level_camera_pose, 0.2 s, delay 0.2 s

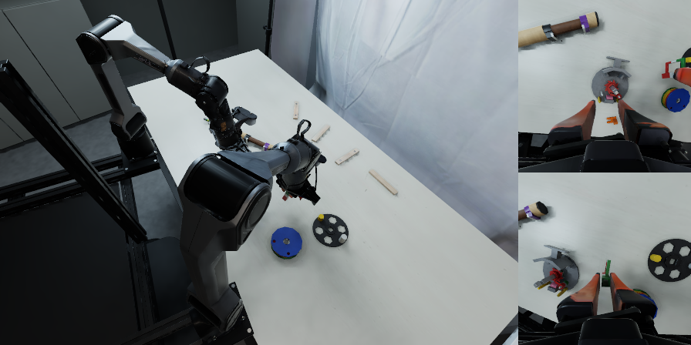R 94 600 399, 1 97 24, 73 15 -67, 12. L -63 566 489, 18 98 0, 67 -12 -73, 35. Camera 688, 1 79 61, 100 -1 0
R523650350501597524573515433012 L484642372518598500567488427035

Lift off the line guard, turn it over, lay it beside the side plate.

R529656347509598515581502441000 L490646370525596514561496421036
